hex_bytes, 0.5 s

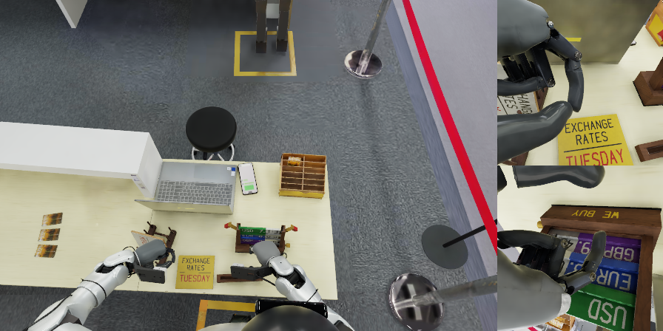R 8 1257 270, -33 94 2, 0 -2 100, 46, tips 72 83 128, 69 129 145, 46 91 76, 21 106 83, 1 113 79. L -277 1179 238, 56 79 -25, -47 6 -88, 0, tips 58 -117 75, 55 -127 120, 32 -104 59, 13 -114 66, -8 -116 61. Camera 1385, 0 88 47, 100 0 0

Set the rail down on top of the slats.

7916A2A218057507A56D080F7D281F80D820805800800800800800800800800800800800800800800800FFF800800800800800800800800800800800800800800800
